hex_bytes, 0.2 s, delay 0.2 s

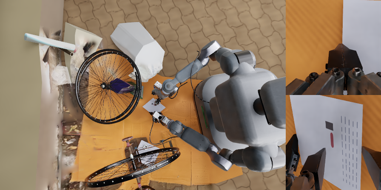R 114 1490 199, -21 94 -26, 58 34 75, 44. L 56 1524 124, -61 68 42, 57 1 82, 0. Camera 1532, 0 98 17, 100 0 0

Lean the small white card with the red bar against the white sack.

7FE7E07BB96D7F7808951805803801800800800FFF
